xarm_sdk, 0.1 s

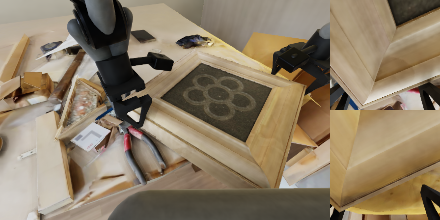R 427 -283 27, 6 11 -99, 89 44 10, 90. L 314 134 37, -7 -12 -99, -87 -47 12, 84. Base. Camera 65 60 303, 69 0 -72, -1 -100 0
right.set_servo_cartesian([427.2, -283.0, 26.5, 174.2, -4.3, 116.6])
right.set_gripper_position(850)
left.set_servo_cartesian([313.7, 133.7, 36.6, 173.0, -4.2, -60.9])
left.set_gripper_position(790)
base.move(0.0, 0.0, 0.0)

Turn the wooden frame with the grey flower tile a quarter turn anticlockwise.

right.set_servo_cartesian([433.3, -282.5, 27.7, 173.9, -4.2, 118.2])
right.set_gripper_position(846)
left.set_servo_cartesian([303.2, 130.7, 36.6, 172.6, -3.7, -59.5])
left.set_gripper_position(762)
